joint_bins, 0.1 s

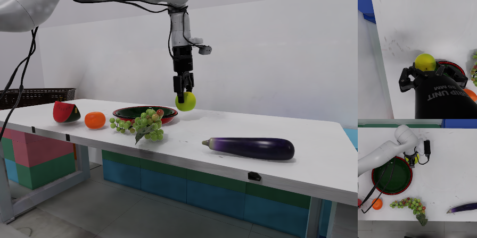R joints 42 80 132 -50 -41 -82 -36, 656 83 75, 8 -1 -100, -86 -50 -7, 79. Camera 99 -639 203, 57 79 -22, 81 -59 0

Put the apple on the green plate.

130 127 128 127 128 127 128 117
